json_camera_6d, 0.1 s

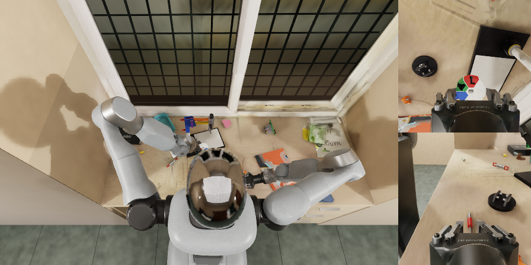R 201 301 1309, -86 29 43, -3 -86 50, 26. L 24 91 1296, 38 12 92, -47 -83 30, 60. Camera 1309, -2 -50 -86
{"right": {"position": [0.201, 0.301, 1.309], "rotation": [-0.516, -0.415, -0.750, -0.035, -0.864, 0.502], "gripper": 0.026}, "left": {"position": [0.024, 0.091, 1.296], "rotation": [-0.797, 0.544, 0.262, -0.467, -0.830, 0.304], "gripper": 0.060}}

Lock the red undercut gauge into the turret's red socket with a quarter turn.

{"right": {"position": [0.197, 0.304, 1.314], "rotation": [-0.515, -0.411, -0.753, -0.040, -0.865, 0.499], "gripper": 0.026}, "left": {"position": [0.024, 0.091, 1.295], "rotation": [-0.797, 0.545, 0.261, -0.468, -0.830, 0.303], "gripper": 0.018}}
